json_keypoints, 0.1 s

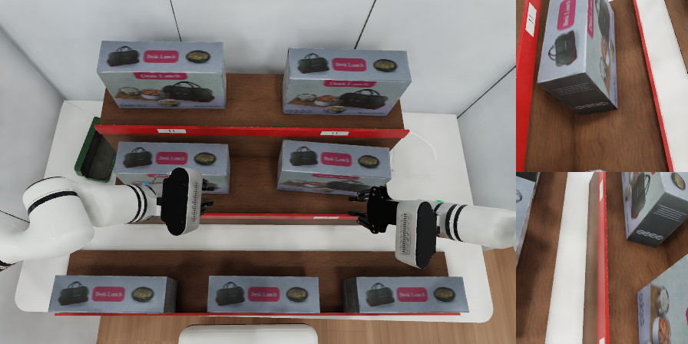R 352 -211 249, 33 52 -79, 92 1 39, 23. L 372 96 251, 32 -45 -83, -92 6 -38, 24. Camera 161 13 955, 35 -3 -94, 0 -100 3
{"right": {"points": [312.2, -272.6, 343.8, 331.8, -210.9, 240.6, 371.4, -210.6, 257.3]}, "left": {"points": [333.7, 149.7, 350.9, 351.5, 97.0, 242.3, 391.7, 94.3, 259.0]}}

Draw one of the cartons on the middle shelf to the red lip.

{"right": {"points": [317.5, -302.0, 343.0, 341.2, -239.0, 241.3, 380.8, -240.1, 259.2]}, "left": {"points": [343.1, 118.5, 354.3, 363.3, 63.7, 247.2, 402.8, 60.9, 264.9]}}
